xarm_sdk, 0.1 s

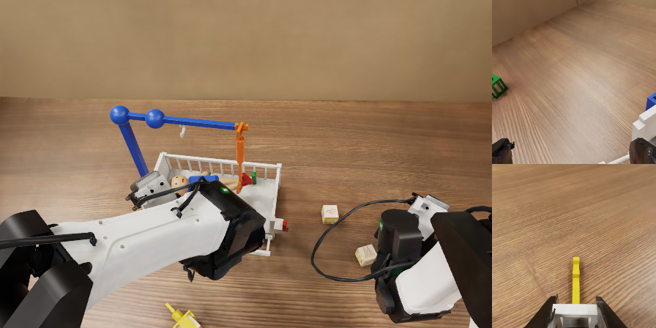R 379 -313 47, 76 -55 -34, -58 -81 -1, 22. L 284 213 179, 47 82 -33, 81 -55 -22, 64. Camera 7 -5 703, 60 6 -80, 5 -100 -4
right.set_servo_cartesian([379.0, -312.7, 46.7, -179.2, -69.8, -36.4])
right.set_gripper_position(202)
left.set_servo_cartesian([283.5, 213.1, 179.3, -146.7, -66.9, 24.9])
left.set_gripper_position(600)

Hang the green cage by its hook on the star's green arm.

right.set_servo_cartesian([379.1, -312.7, 46.7, -179.2, -69.8, -36.4])
right.set_gripper_position(96)
left.set_servo_cartesian([273.9, 247.4, 167.3, -156.1, -68.7, 39.9])
left.set_gripper_position(604)
